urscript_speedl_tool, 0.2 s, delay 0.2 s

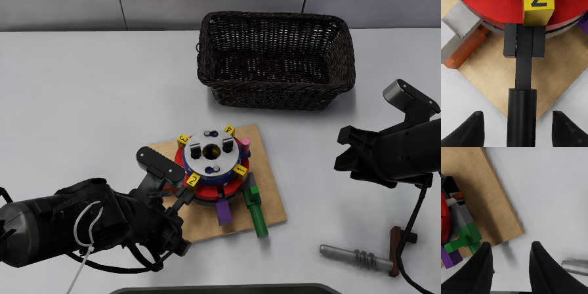R 191 535 273, -40 88 26, 86 46 -23, 26. L -85 616 220, 21 93 31, 83 0 -56, 43. Camera 698, 1 87 50, 100 -1 0

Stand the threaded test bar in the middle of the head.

speedl(in_tool([-0.048, 0.130, 0.041, -0.43, -0.14, -0.05]), a=5) # right
rq_move(187) # right
speedl(in_tool([0.084, 0.017, -0.105, 0.00, 0.17, 0.15]), a=5) # left
rq_move(143) # left
